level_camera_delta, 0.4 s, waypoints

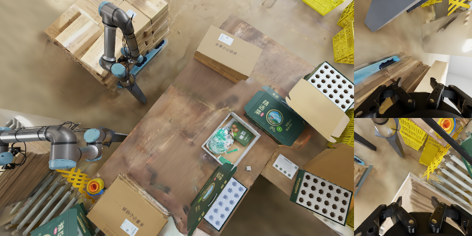R -1147 1076 -115, -12 99 -3, -9 -5 -99, 87. L -654 1527 898, -72 65 -24, -54 -74 -39, 87. Camera 1547, 0 99 16, 100 0 0

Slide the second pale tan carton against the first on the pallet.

R500500500 L480486493533460437501
